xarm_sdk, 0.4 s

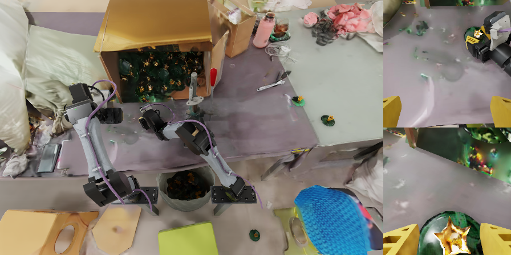R 426 216 35, 72 50 -47, 57 -82 0, 50. L 269 312 285, 52 0 -85, 1 -100 0, 75. Camera -192 -19 1002, 49 -2 -87, -1 -100 1
right.set_servo_cartesian([425.9, 216.4, 35.3, -179.8, -61.8, 34.5])
right.set_gripper_position(459)
left.set_servo_cartesian([269.1, 312.2, 285.2, -179.9, -31.3, 0.2])
left.set_gripper_position(689)

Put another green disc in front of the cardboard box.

right.set_servo_cartesian([409.4, 205.5, 50.0, -179.7, -61.9, 34.4])
right.set_gripper_position(474)
left.set_servo_cartesian([269.1, 312.2, 285.5, -179.9, -31.4, 0.2])
left.set_gripper_position(688)
